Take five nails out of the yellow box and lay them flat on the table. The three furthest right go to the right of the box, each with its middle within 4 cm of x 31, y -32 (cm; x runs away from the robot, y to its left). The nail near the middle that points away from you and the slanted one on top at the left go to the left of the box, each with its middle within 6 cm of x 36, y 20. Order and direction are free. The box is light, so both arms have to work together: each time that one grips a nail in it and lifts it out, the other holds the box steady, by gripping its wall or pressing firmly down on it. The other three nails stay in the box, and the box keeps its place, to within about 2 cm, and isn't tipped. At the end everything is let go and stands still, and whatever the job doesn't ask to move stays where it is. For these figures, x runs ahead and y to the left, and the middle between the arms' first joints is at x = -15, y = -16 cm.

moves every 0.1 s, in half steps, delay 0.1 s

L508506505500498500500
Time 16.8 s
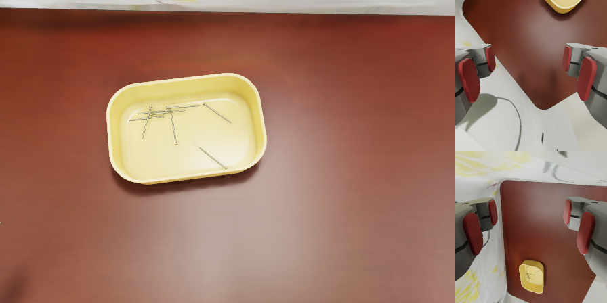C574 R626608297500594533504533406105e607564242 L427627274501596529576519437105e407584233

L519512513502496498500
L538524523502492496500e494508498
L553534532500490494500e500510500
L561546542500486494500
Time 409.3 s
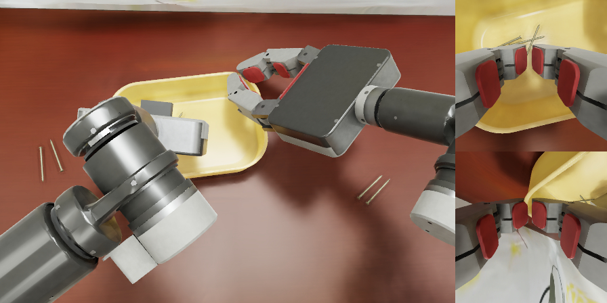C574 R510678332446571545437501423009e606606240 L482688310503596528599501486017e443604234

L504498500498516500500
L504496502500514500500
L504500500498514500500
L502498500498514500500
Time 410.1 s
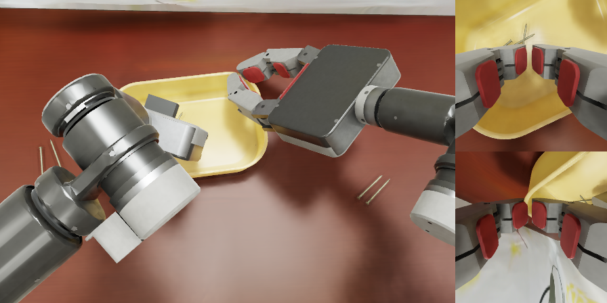C574 R510678332446571545437501423009e606606240 L484689310509597524593500463017e442601236

L502498500500508500500
L504498500500514502500
L504498500498516502500
L506498502498516500500
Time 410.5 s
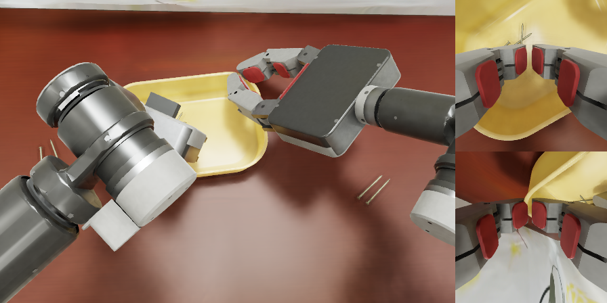C574 R510678332446571545437501423009e606606240 L484689310511597522589501455017e442598236

L502498502500508500500
hold
hold
hold
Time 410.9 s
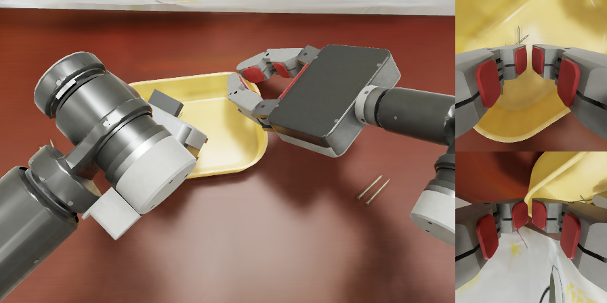C574 R510678332446571545437501423009e606606240 L485688310512597521587500450017e443596237

hold
hold
hold
hold
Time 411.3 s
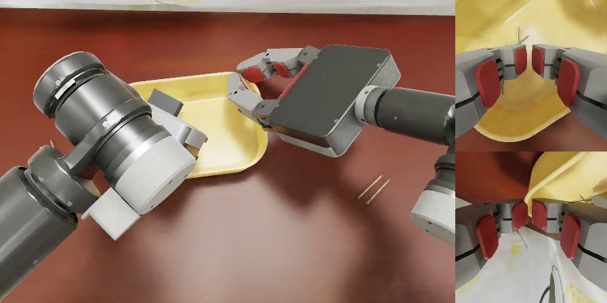C574 R510678332446571545437501423009e606606240 L485688310512597521587500450017e443596237

hold
L498500498
hold
L498502498
L496502500
L496502498
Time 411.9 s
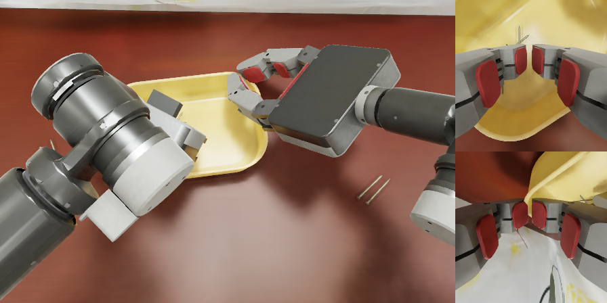C574 R510678332446571545437501423009e606606240 L485688310512597521587500450017e442597237

L496502498
hold
hold
hold
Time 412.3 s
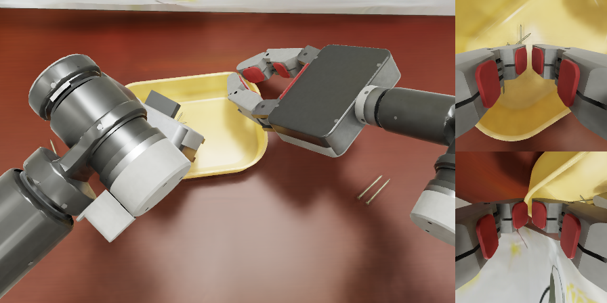C574 R510678332446571545437501423009e606606240 L484688310512597521587500450017e442597237

hold
hold
L500502498
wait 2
L500504498
L500506500
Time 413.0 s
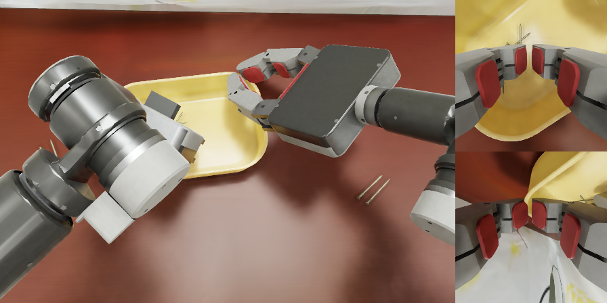C574 R510678332446571545437501423009e606606240 L484689310512597521587500450017e442598236

L500506500
L500504500
hold
hold
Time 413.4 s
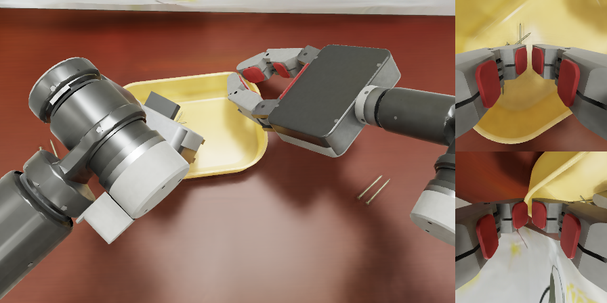C574 R510678332446571545437501423009e606606240 L484689310512597521587500450017e441599236

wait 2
L500500498506500498500
L500500498510500493500
L498504494510500493500
L496502494512500493500
L498502496512500493500
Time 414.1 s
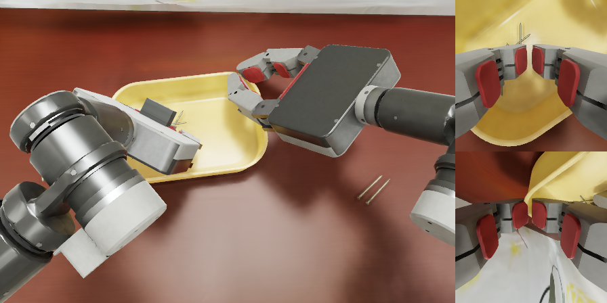C574 R510678332446571545437501423009e606606240 L484689310516595527587500450017e435606234

L498504496512500493500
L498504496506500498500
L498504496
hold
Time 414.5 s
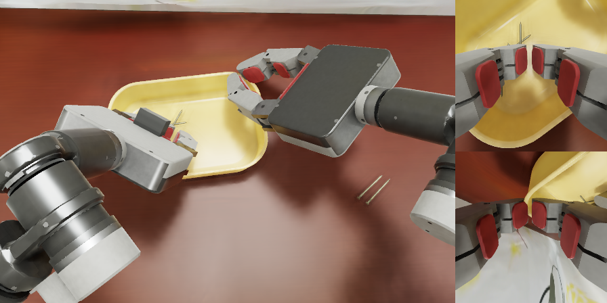C574 R510678332446571545437501423009e606606240 L484689310519592534587500450017e429615229

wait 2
L502500500
L502500504
hold
L502500502
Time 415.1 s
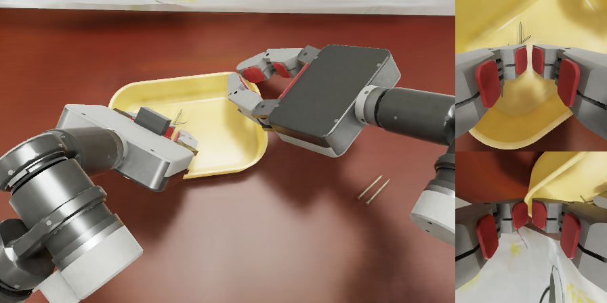C574 R510678332446571545437501423009e606606240 L484689310519592534587501450017e429614230

L504500504
L502500504
L502500502
L502500504
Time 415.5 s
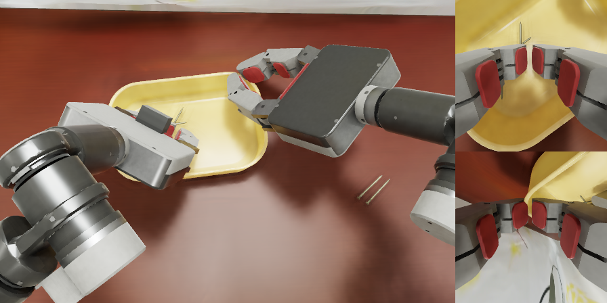C574 R510678332446571545437501423009e606606240 L484689311519592534587501450017e430614230

L502500504
L502500502
L504500504
L504500504
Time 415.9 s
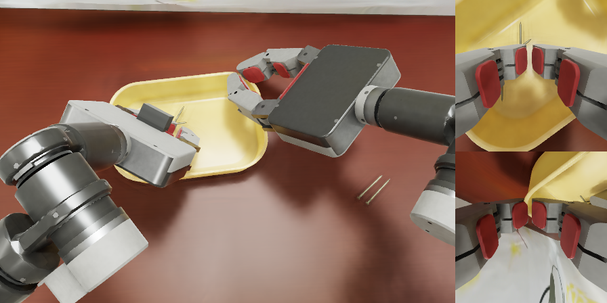C574 R510678332446571545437501423009e606606240 L485689312519592534587501450017e430613230

hold
L502500502
L502500504
hold
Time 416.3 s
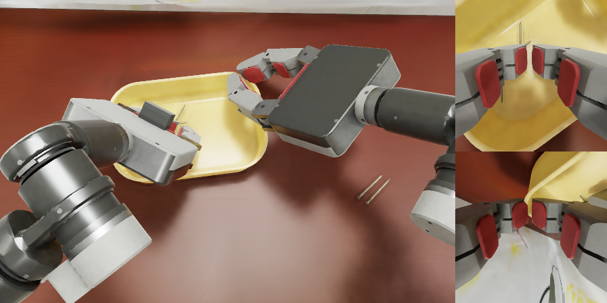C574 R510678332446571545437501423009e606606240 L485689312519592534587501450017e431612231

hold
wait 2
L500502498494502502500
L500502498488502505500
L502498500488500507500
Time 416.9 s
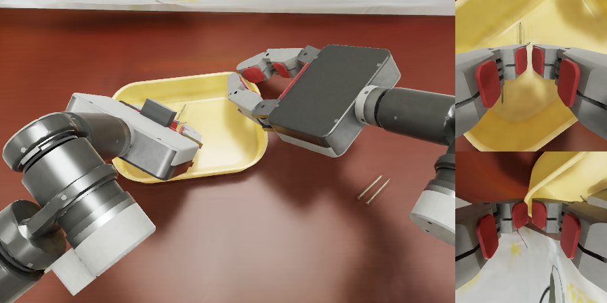C574 R510678332446571545437501423009e606606240 L485689312518593532586500450017e433610232

L502498500488498507500
L500498500492500505500
L502496500
L500496500
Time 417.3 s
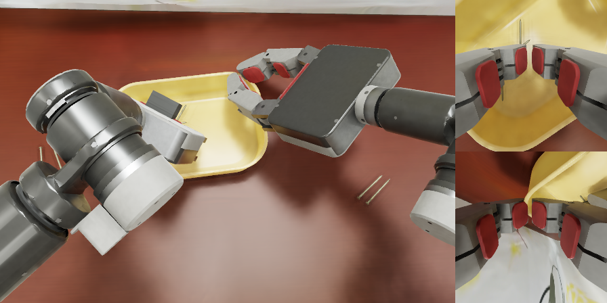C574 R510678332446571545437501423009e606606240 L485689312514596525586500450017e439601236

L500494502
L502494502
L500496500
L500496500
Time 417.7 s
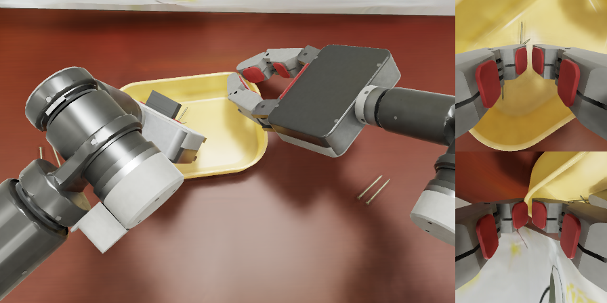C574 R510678332446571545437501423009e606606240 L485689312514596524586500450017e440601236

L502494500
L500494500502500498500
L500494500e490512497
L500494500
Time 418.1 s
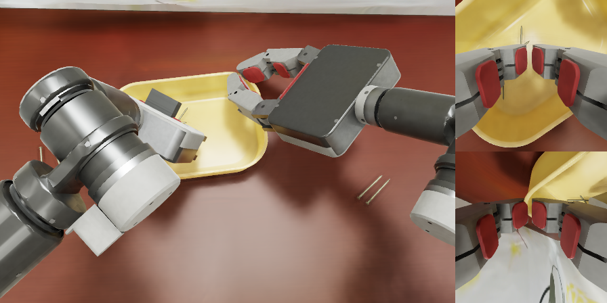C574 R510678332446571545437501423009e606606240 L485687312515596525586500450017e439601236

L500494500502500500500
hold
hold
hold
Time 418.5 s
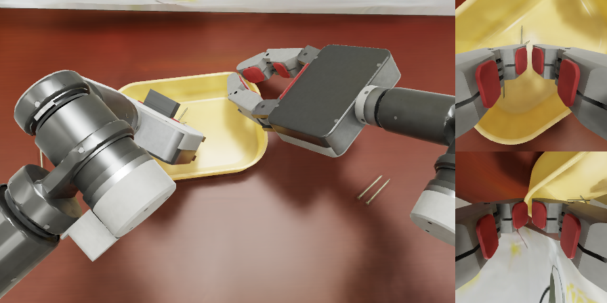C574 R510678332446571545437501423009e606606240 L485687312515595526586500450017e437603235

hold
L498498502508500495500
L496498504514502493500
L496502500508502495500
L498502500506500496500
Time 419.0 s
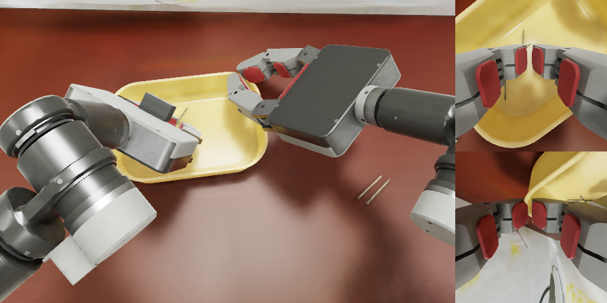C574 R510678332446571545437501423009e606606240 L485686312518593531586500449017e433608233

L496498502510502493500
L496500502510502495500
L496502502510500495500
L496500500510502493500
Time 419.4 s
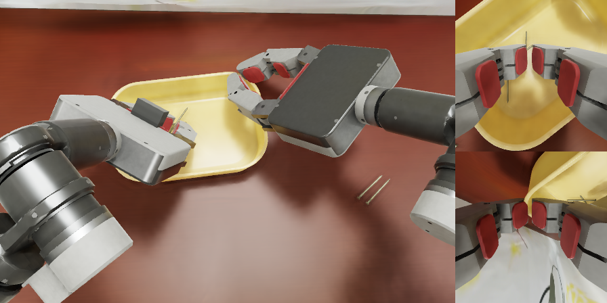C574 R510678332446571545437501423009e606606240 L484686313522590537586500448017e428614230

L496500500510502493500
hold
L496502500506500498500
L496498502510502495500
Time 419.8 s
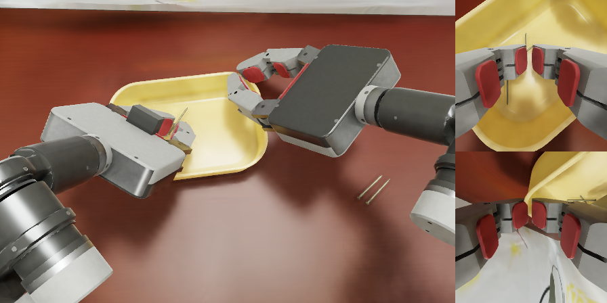C574 R510678332446571545437501423009e606606240 L484686313526587542585500447017e423619225

L496500500508502493500
L496500500508502493500
L496500502510502495500
L496500500510502495500
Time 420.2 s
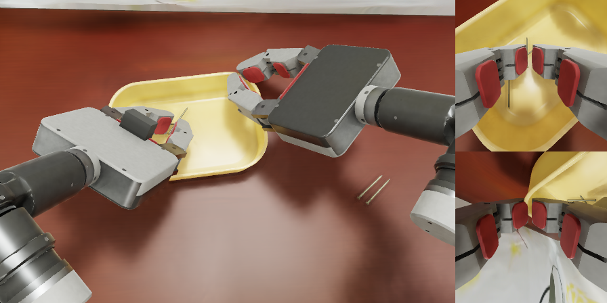C574 R510678332446571545437501423009e606606240 L484685314530583547584500446017e419624221

L498502500506500496500
L498502498
hold
hold
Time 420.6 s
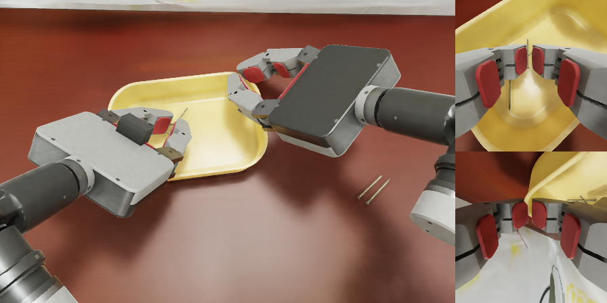C574 R510678332446571545437501423009e606606240 L483685314533580551584500446017e417627217

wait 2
L498502500
L498502502
L498502502
L498502500
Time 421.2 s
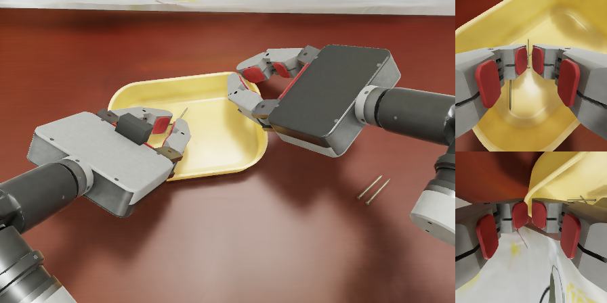C574 R510678332446571545437501423009e606606240 L483685314533580551584500446017e416627217

hold
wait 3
L500504500
L500504502
L498504500
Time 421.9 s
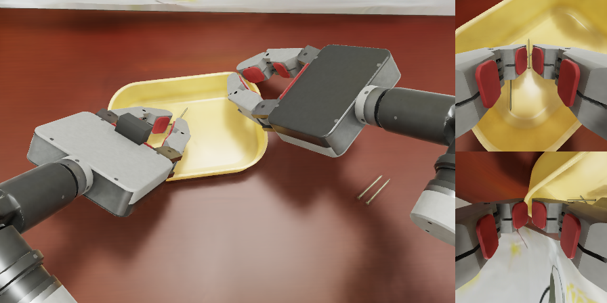C574 R510678332446571545437501423009e606606240 L483686314533580551584500446017e416627217

L500504500
L500504500
hold
L500504500
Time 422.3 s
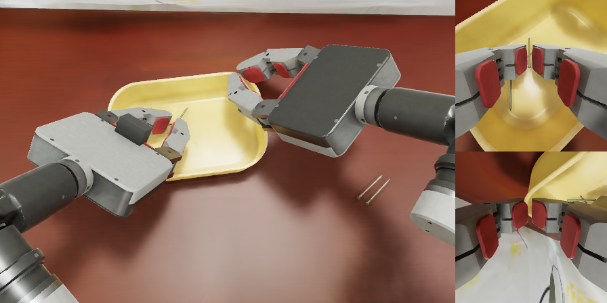C574 R510678332446571545437501423009e606606240 L483686314533580551584500446017e416627217

L500506500
hold
L500504500
L500504500
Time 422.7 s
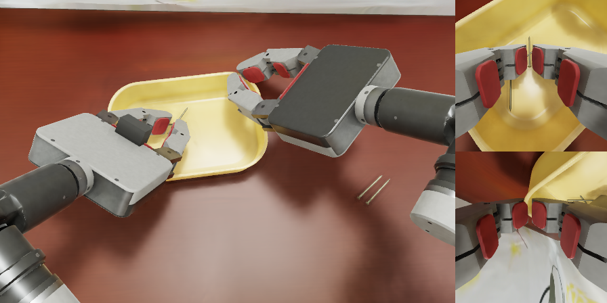C574 R510678332446571545437501423009e606606240 L483687314533580551584500446017e416628217

hold
L498504500
L498506500
hold
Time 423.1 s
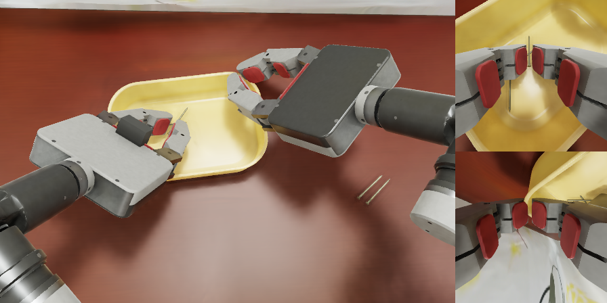C574 R510678332446571545437501423009e606606240 L483688314533580551584500446017e416628216

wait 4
L500502500
L500502502
hold
hold
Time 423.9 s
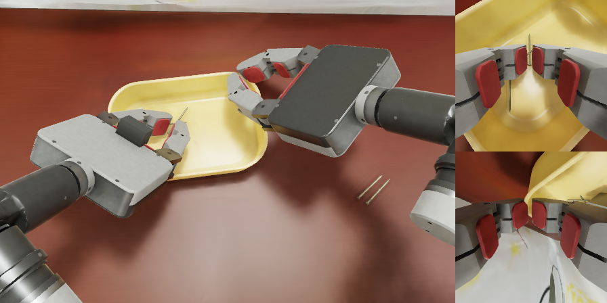C574 R510678332446571545437501423009e606606240 L483689315533580551584500446017e416628216

hold
hold
L500502500500500500494
L500504500500500500494
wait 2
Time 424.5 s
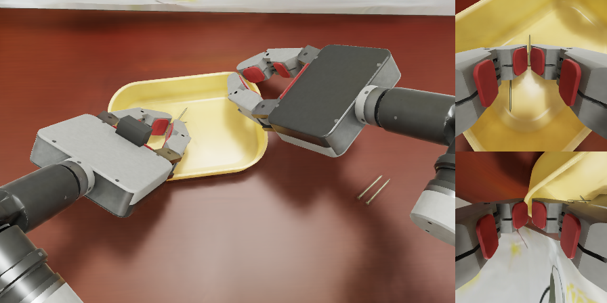C574 R510678332446571545437501423009e606606240 L483689315533580551584500446011e416628216

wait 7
L502498500
L500496500
L500496500
L500496500
L500496500
L502496500
L500496500
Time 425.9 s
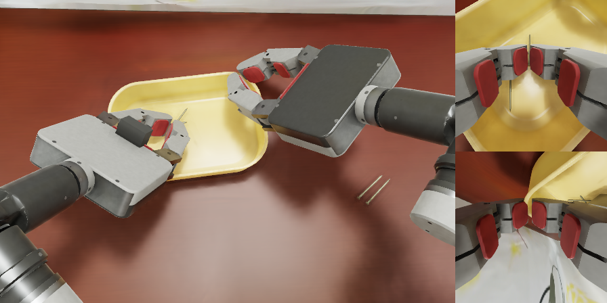C574 R510678332446571545437501423009e606606240 L483689314533580551584500446011e416628216

L500492500
L500488500
L500488502
L500488502
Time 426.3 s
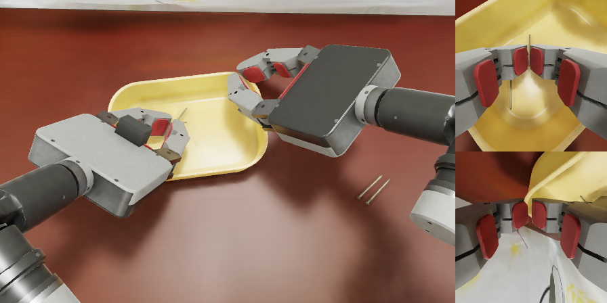C574 R510678332446571545437501423009e606606240 L483687314533580550584500446011e416627217

L500488500
L500488500
L502494500
hold
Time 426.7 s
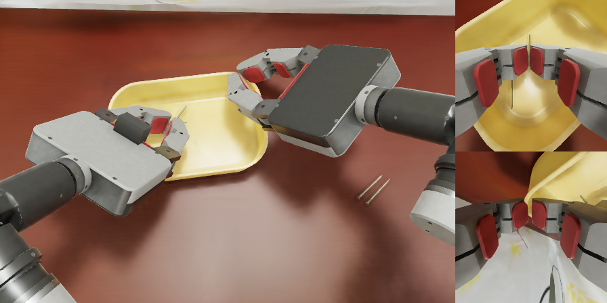C574 R510678332446571545437501423009e606606240 L483685314533580550584500446011e416626218

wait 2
L500486500498500502500
L500474500
L502454502496500502500
L502440500492500505500
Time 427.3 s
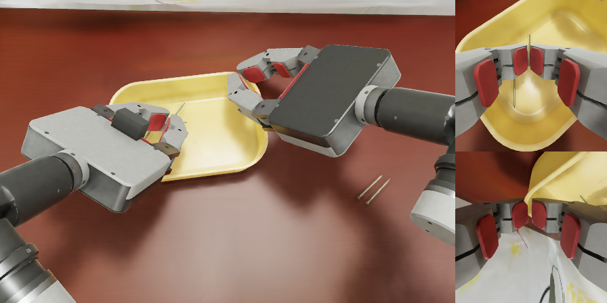C574 R510678332446571545437501423009e606606240 L482681314531581549584500446011e417624220

L517438489494498504500
L532446478496496504500
L557470458496492502500
L574490442496488500500
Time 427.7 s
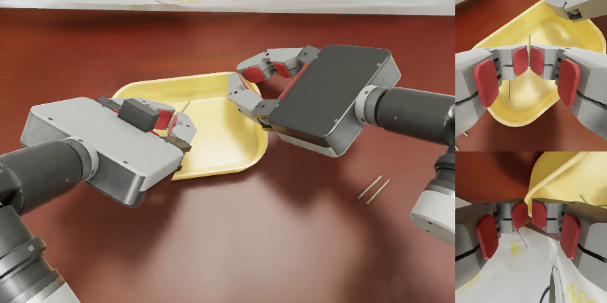C574 R510678332446571545437501423009e606606240 L487670310527584546586500449011e424617227

L586498439498490502500
L588498441498490502500
L594500447504498494500e584534470
L601502454509508489500e567552451
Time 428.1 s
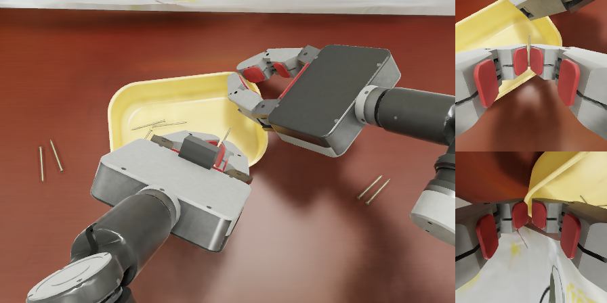C574 R510678332446571545437501423009e606606240 L502669299522586547590500457011e437618228

L605512454509508487500
L605512458509508487500
L594520467509514491500
L586526475510518493500e547540432
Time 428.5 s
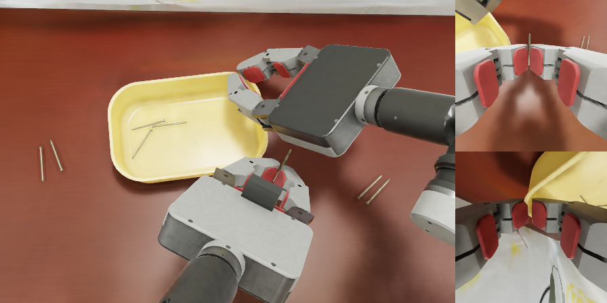C574 R510678332446571545437501423009e606606240 L524670291532579552587496452011e450628218

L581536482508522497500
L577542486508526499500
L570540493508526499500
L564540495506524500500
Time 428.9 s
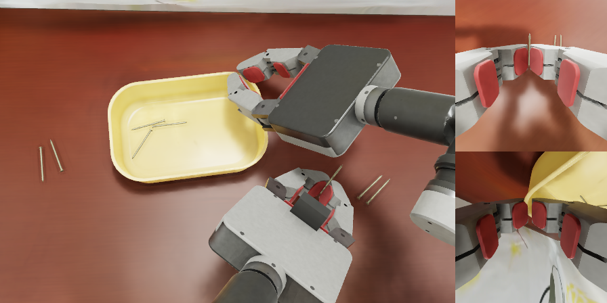C574 R510678332446571545437501423009e606606240 L545678287545574551576499435011e455634208

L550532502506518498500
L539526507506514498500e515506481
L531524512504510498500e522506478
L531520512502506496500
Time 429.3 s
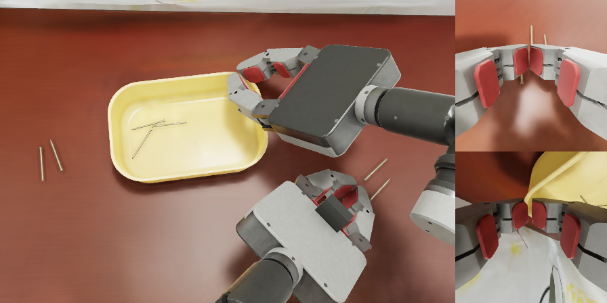C574 R510678332446571545437501423009e606606240 L556684287553571547566501425011e456635206

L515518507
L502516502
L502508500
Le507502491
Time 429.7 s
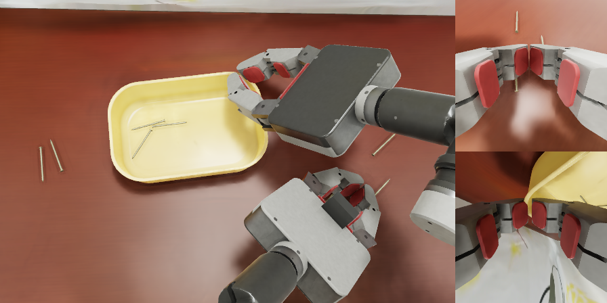C574 R510678332446571545437501423009e606606240 L559688289555570546564501423011e457635205

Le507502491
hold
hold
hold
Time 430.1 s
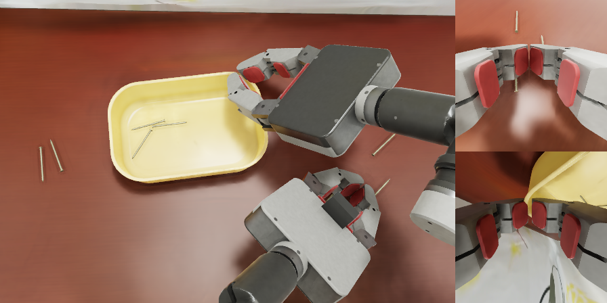C574 R510678332446571545437501423009e606606240 L559688289555569547564500423011e457635204

L498494500502500498511
L498488500504498494511
L496486498505498492500
L494484494507498491500
L490492495509496491500e488530447
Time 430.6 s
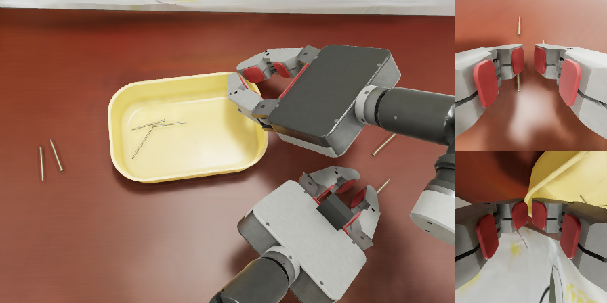C574 R510678332446571545437501423009e606606240 L558685289557565550565500424021e455638200

L486498495511496487500e485532435
L479504490513498483500
L473506488517498481500
L471508488519496481500e467526406
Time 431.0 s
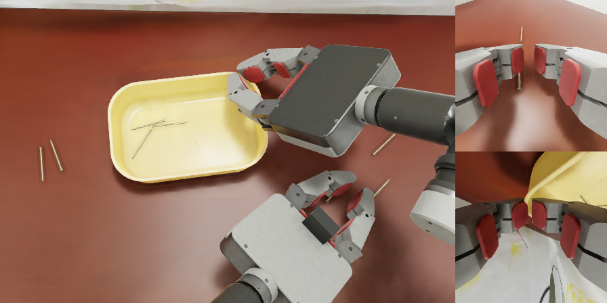C574 R510678332446571545437501423009e606606240 L556683287564552557566500425021e449645187

L469512488517496481500e481516405
L471512490513496483500
L475510492513496487500
L483508493509496491500
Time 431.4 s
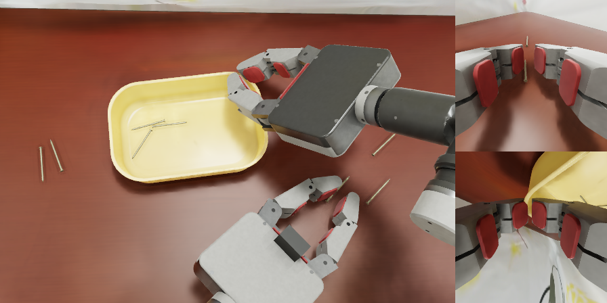C574 R510678332446571545437501423009e606606240 L550683286568534564568500427021e444648171

L488508495504498494500
L494504498
L498504500
hold
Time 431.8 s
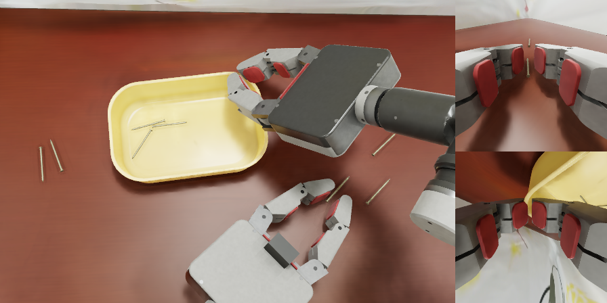C574 R510678332446571545437501423009e606606240 L548684285569529566569500428021e444648166

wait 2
L498502500502498500500
L498504500502498498500
L500506500
L500504500504500498500
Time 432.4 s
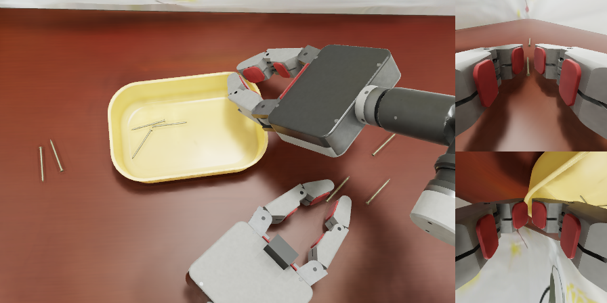C574 R510678332446571545437501423009e606606240 L548685285569528567570500428021e445648165

L500504500
L498506500
L498504500502498498500
L498504500504498496500
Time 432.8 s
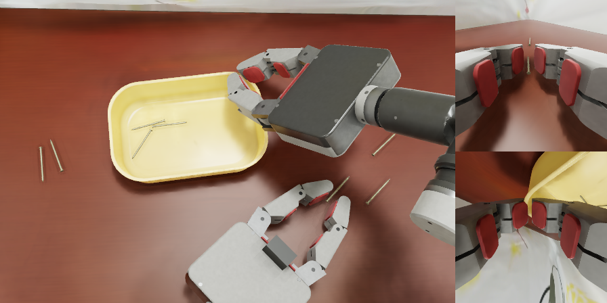C574 R510678332446571545437501423009e606606240 L548685285569526567570500428021e446648165

L498506500
L500506500
L500504500504500498500
hold
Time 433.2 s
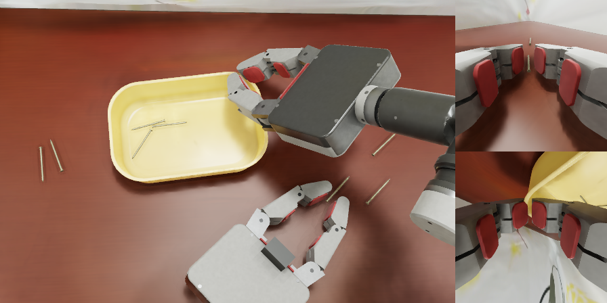C574 R510678332446571545437501423009e606606240 L548686285569524568570500429021e447647164

L498504500
hold
hold
hold
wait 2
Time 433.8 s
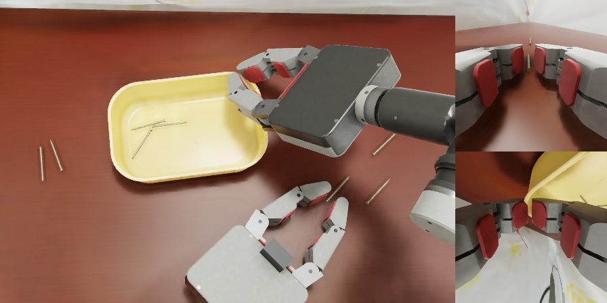C574 R510678332446571545437501423009e606606240 L548687285569523568570500429021e447647164

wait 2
L500502500
L500504500
L500504500
L500506500
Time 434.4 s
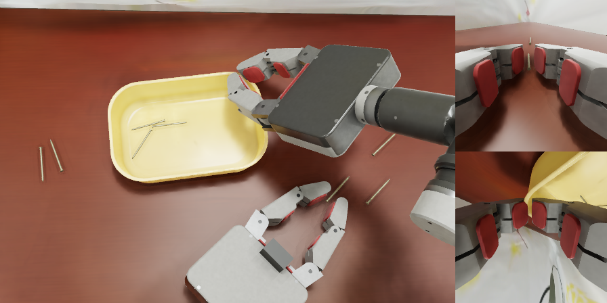C574 R510678332446571545437501423009e606606240 L548687285569523568570500429021e448647164

hold
hold
L500504500
hold
